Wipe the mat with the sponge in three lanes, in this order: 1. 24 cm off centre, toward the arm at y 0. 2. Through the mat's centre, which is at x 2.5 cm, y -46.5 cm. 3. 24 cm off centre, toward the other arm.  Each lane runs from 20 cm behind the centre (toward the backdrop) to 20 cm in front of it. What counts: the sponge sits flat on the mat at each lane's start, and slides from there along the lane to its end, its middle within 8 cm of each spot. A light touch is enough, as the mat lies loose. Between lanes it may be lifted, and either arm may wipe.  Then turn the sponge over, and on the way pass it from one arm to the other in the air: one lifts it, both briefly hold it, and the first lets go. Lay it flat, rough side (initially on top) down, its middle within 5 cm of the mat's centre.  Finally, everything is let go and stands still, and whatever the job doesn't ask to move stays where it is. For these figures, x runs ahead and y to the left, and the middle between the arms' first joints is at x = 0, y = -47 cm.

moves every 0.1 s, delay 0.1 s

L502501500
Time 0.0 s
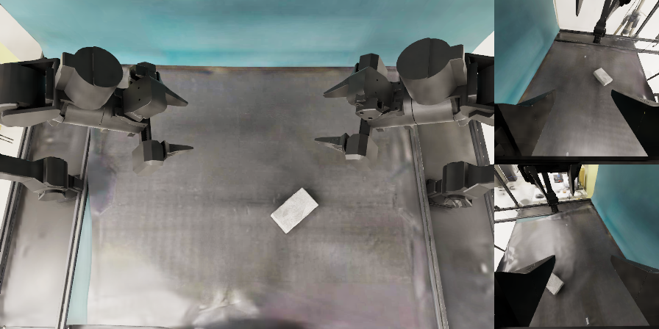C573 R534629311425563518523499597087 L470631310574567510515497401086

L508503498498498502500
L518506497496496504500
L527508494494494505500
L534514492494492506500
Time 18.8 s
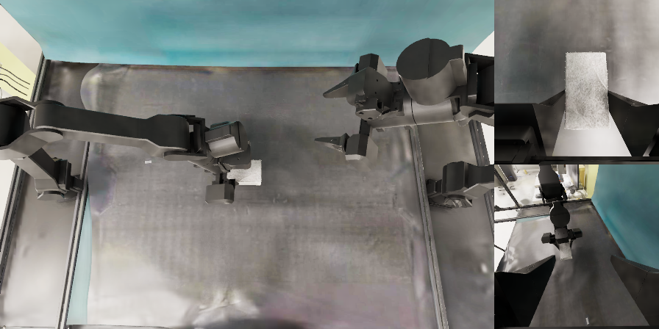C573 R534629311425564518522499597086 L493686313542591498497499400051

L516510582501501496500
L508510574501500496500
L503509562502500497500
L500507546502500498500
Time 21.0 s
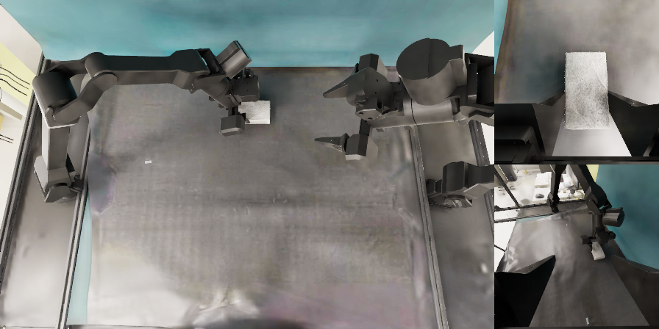C573 R534629311425564518522499597086 L496694350547588499496501400051

L500504499
L500505499
L500500500
L500500500
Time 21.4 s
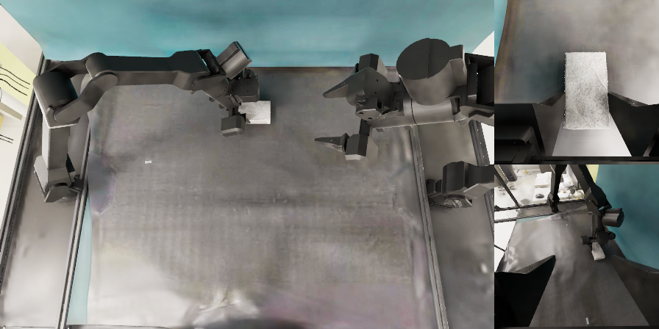C573 R534629311425564518522499597086 L497694350547588499496501400051

hold
hold
hold
L499501497500500499500
L498499493
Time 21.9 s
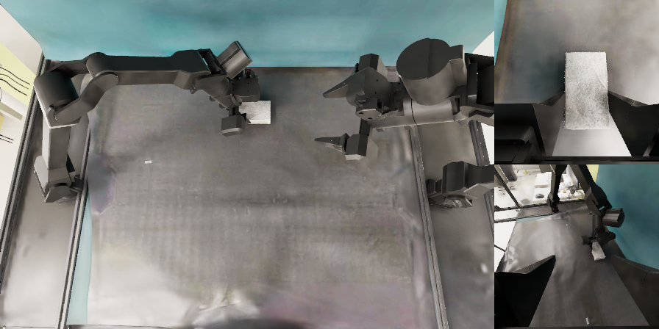C573 R534629311425564518522499597086 L497694349548588499496501400051

L498500489
L499501487
L499501485
L499501484
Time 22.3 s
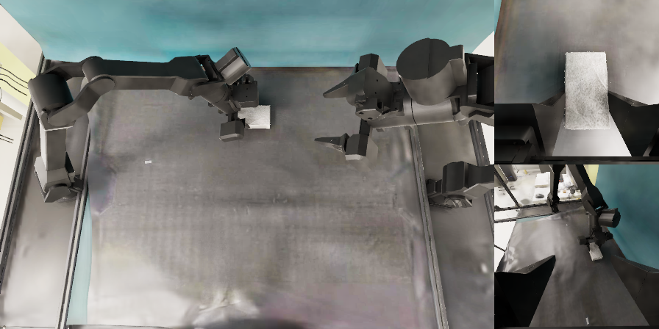C573 R534629311425564518522499597086 L496694344548588499496501400051

L500500484
L499500485
L499501485
L499501485
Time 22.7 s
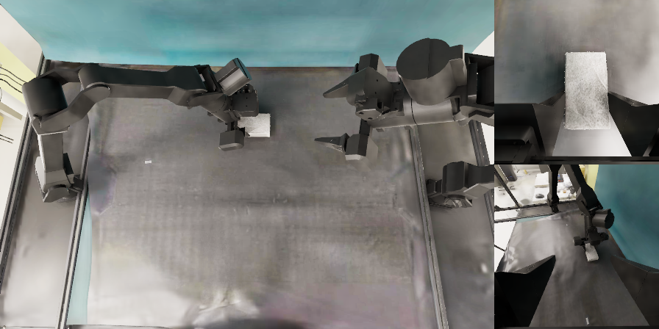C573 R534629311425564518522499597086 L496694338548588499496501400051

L499501485
L499501485
L499501485
L499501485
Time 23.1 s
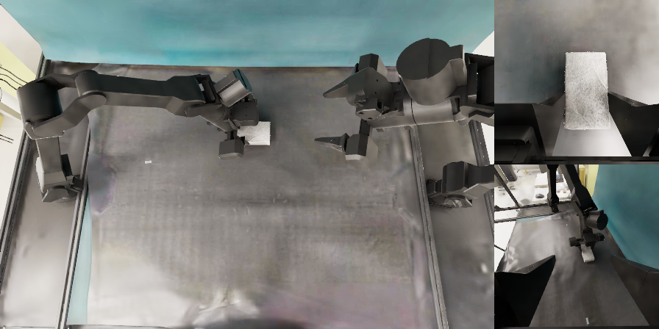C573 R534629311425564518522499597086 L496694332548588499496501400051

L499501485
L499500485
L499500485499500500500
L499501485
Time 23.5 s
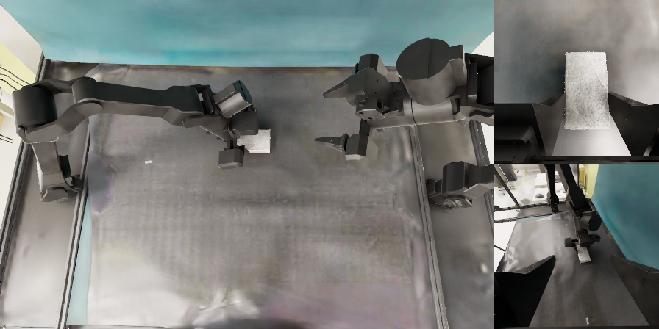C573 R534629311425564518522499597086 L496694326548588499496501400051

L499501485
L499501485
L499500485
L499500485
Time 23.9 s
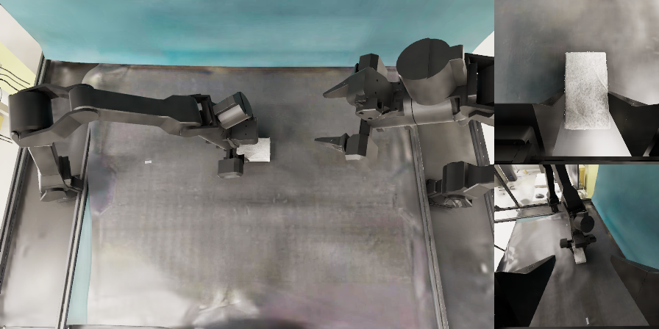C573 R534629311425564518522499597086 L496694321548588499496501400051

L499501485
L499501485
L499500485
L499501485
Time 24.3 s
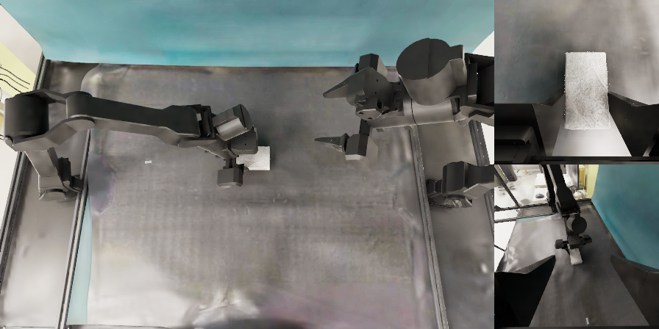C573 R534629311425564518522499597086 L496694315548588499496501400051

L500500486
L499500485
L499501484
L499501485499500500500
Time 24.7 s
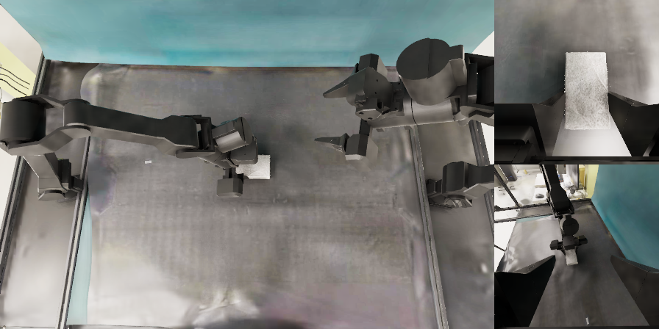C573 R534629311425564518522499597086 L496694308548588499496501400051

L499500485
L499501485
L499501485
L498501486
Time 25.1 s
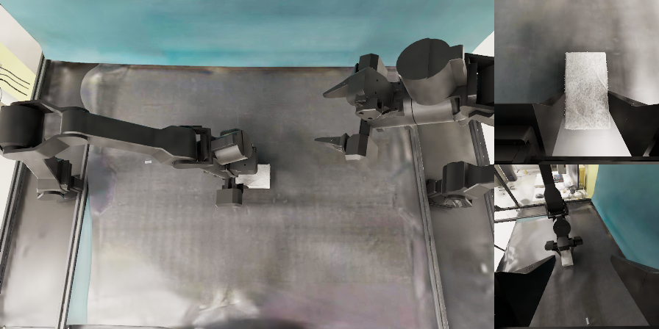C573 R534629311425564518522499597086 L496694303548588498496501400051

L499501485
L499501485
L499501485
L499501486
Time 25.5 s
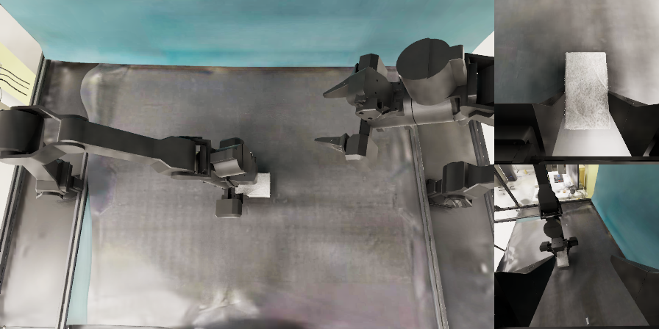C573 R534629311425564518522499597086 L495694296548588499496501400051

L499500485
L498501485
L499501485
L499500485
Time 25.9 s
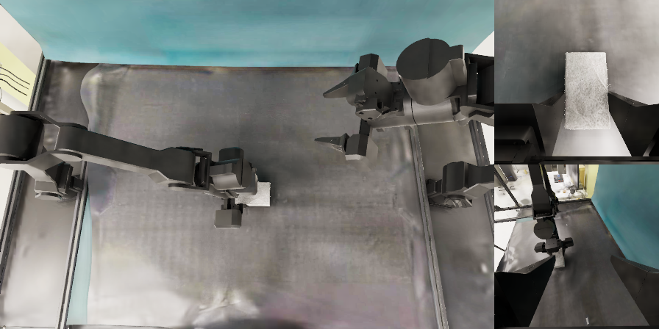C573 R534629311425564518522499597086 L495694291548588499496501400051

L499500485499500500500
L499501485
L499501486
L500500485
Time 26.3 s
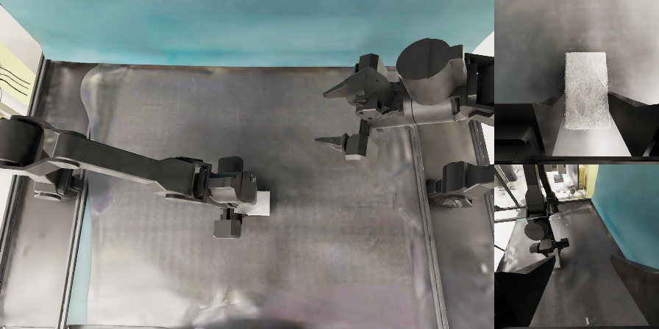C573 R534629311425564518522499597086 L495694284548587498496500400051

L500500485
L499501485
L499501485
L500500485
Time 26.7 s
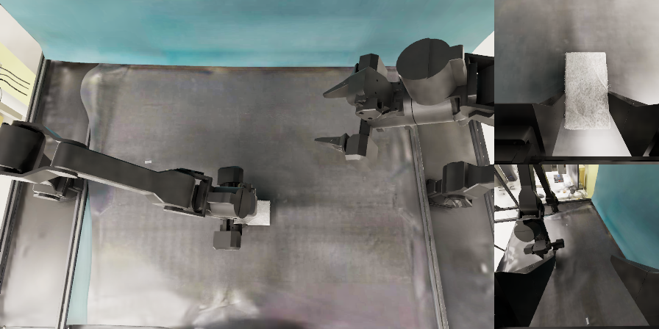C573 R534629311425564518522499597086 L495694278549587498496500400051

L500500485
L499500485
L499500486
L499500485
